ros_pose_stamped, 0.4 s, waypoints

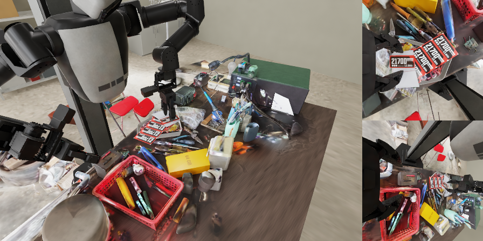R 193 -247 153, -2 64 -77, 100 3 0, 92. L 228 192 63, 0 0 -100, -88 47 0, 62. Camera 762 -529 733, -42 67 -61, 84 54 1
right_pose: {position: {x: 0.1935, y: -0.2473, z: 0.1528}, orientation: {x: -0.654, y: -0.675, z: -0.236, w: 0.245}}
right_gripper: {position: 0.0924}
left_pose: {position: {x: 0.2281, y: 0.1916, z: 0.0633}, orientation: {x: -0.513, y: 0.858, z: -0.001, w: 0.002}}
left_gripper: {position: 0.0619}

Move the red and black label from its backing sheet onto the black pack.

right_pose: {position: {x: 0.1933, y: -0.2472, z: 0.1528}, orientation: {x: -0.654, y: -0.676, z: -0.236, w: 0.246}}
left_pose: {position: {x: 0.2286, y: 0.1930, z: 0.0506}, orientation: {x: -0.513, y: 0.859, z: -0.001, w: 0.002}}
left_gripper: {position: 0.0617}
